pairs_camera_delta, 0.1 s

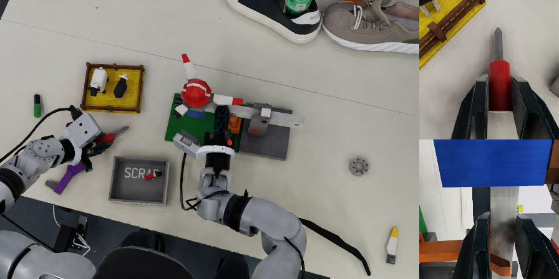R 26 -67 899, 8 -95 29, 0 -29 -96, 18. L -229 2 974, 58 -19 80, 59 77 -24, 18. Camera 947, 0 -29 -96

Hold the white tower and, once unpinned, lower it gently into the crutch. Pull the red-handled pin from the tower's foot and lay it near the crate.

R: rotation rx=+0.0 ry=+0.1 rz=-0.1 grip=-14 | L: position x=+0 y=+0 z=+0 grip=-11
